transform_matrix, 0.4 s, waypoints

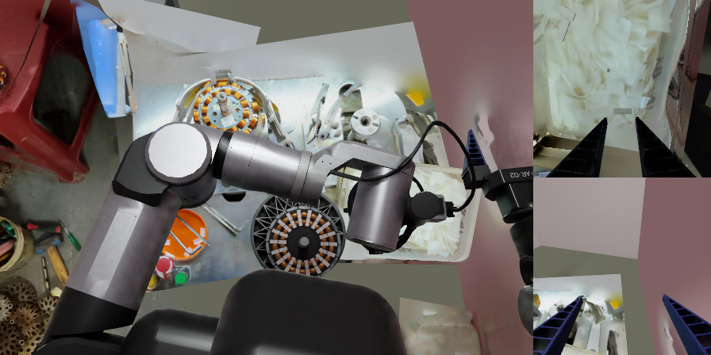R 438 -312 280, 93 26 -27, 28 -96 2, 103. L 284 -154 122, 5 -20 -98, -98 -22 0, 38. Camera 136 16 1036, 21 4 -98, 17 -98 0
right matrix: 0.251 0.277 0.928 0.438 0.089 -0.961 0.263 -0.312 0.964 0.017 -0.266 0.280; gripper: 0.103
left matrix: 0.210 -0.977 0.048 0.284 -0.955 -0.215 -0.205 -0.154 0.210 -0.003 -0.978 0.122; gripper: 0.038

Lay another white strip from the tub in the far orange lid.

left matrix: 0.213 -0.976 0.046 0.283 -0.954 -0.218 -0.205 -0.157 0.210 -0.001 -0.978 0.102
